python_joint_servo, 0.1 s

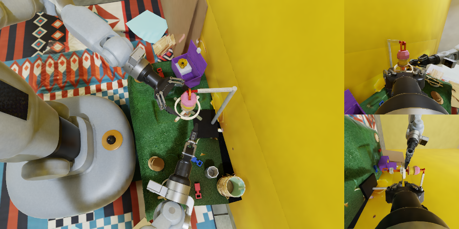R joints -17 33 -55 86 -36 24 35, 539 -77 211, 49 87 2, 1 -2 100, 11. L joints 34 -39 25 -115 -55 17 -6, 523 -4 225, 66 -68 -31, -72 -69 -1, 88. Camera 422 -247 848, 7 34 -94, 98 -19 0
right.servo_j([-0.292, 0.569, -0.953, 1.504, -0.630, 0.423, 0.608])
right.gripper.move(0.011)
left.servo_j([0.602, -0.673, 0.430, -2.011, -0.957, 0.295, -0.113])
left.gripper.move(0.088)

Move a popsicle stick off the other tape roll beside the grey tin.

right.gripper.move(0.024)
left.servo_j([0.603, -0.676, 0.431, -2.009, -0.955, 0.295, -0.113])
left.gripper.move(0.102)
